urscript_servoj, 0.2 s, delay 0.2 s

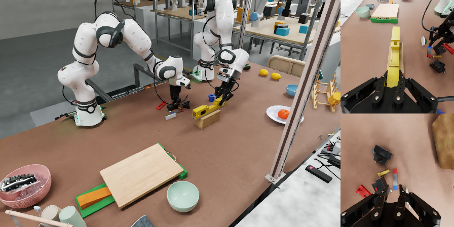R joints 24 30 38 -124 -30 145 10, 244 -24 53, -1 1 -100, 96 -27 -1, 35. L joints -27 18 -7 -129 -66 152 114, 464 153 115, 1 -57 -82, -100 -1 -1, 33. Camera 1270 -850 857, -67 51 -55, 61 79 -1
servoj([0.4237, 0.5154, 0.6675, -2.1633, -0.5161, 2.5256, 0.1713]) # right
rq_move(156) # right
servoj([-0.4679, 0.3086, -0.1268, -2.2520, -1.1563, 2.6500, 1.9968]) # left
rq_move(160) # left

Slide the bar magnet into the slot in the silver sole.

servoj([0.4885, 0.5896, 0.5966, -2.1270, -0.5857, 2.5850, 0.2234]) # right
rq_move(154) # right
servoj([-0.4673, 0.2991, -0.1265, -2.2602, -1.1556, 2.6483, 1.9957]) # left
rq_move(255) # left
